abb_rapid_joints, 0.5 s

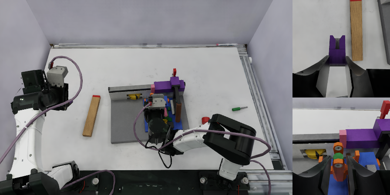R joints 65 100 38 61 62 2, 301 -18 155, 100 5 -1, 5 -100 -1, 28. L joints 12 63 62 -51 14 18, 269 338 203, 64 -10 -77, -17 -99 -1, 27. Camera -168 9 954, 52 0 -86, -1 -100 0
T_ROB_R: MoveAbsJ [65.3,100.4,38.1,60.8,61.7,1.7], vmax, fine, tool0;
T_ROB_R: g_MoveTo 28.3;
T_ROB_L: MoveAbsJ [12.4,63.4,62.4,-51.3,13.8,18.2], vmax, fine, tool0;
T_ROB_L: g_MoveTo 27.5;

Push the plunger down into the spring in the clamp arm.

T_ROB_R: MoveAbsJ [65.3,102.5,37.4,65.1,61.3,-1.0], vmax, fine, tool0;
T_ROB_R: g_MoveTo 28.1;
T_ROB_L: g_MoveTo 0.0;
